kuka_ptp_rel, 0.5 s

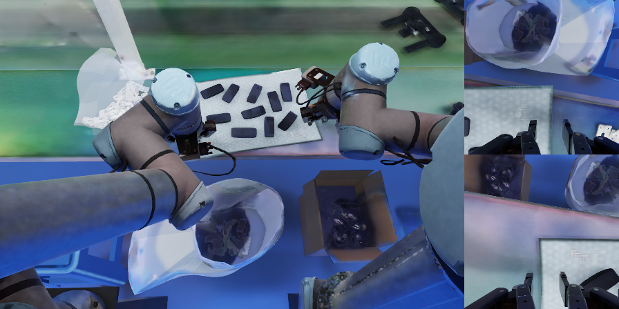R joints 80 -78 133 -157 -86 -18, 490 -247 32, 23 4 -97, -16 99 0, 36. L joints 40 -78 131 -149 -79 -58, 434 95 31, 22 4 -97, -16 99 0, 35. Camera 75 -2 727, 41 -2 -91, -2 -100 1

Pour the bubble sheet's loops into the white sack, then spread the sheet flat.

R: PTP_REL {A1 0.05, A2 0.82, A3 -0.44, A4 0.30, A5 -0.20, A6 0.01}
R: GRIP(35.7)
L: PTP_REL {A1 0.23, A2 0.80, A3 -0.39, A4 0.08, A5 -0.40, A6 0.20}
L: GRIP(35.6)
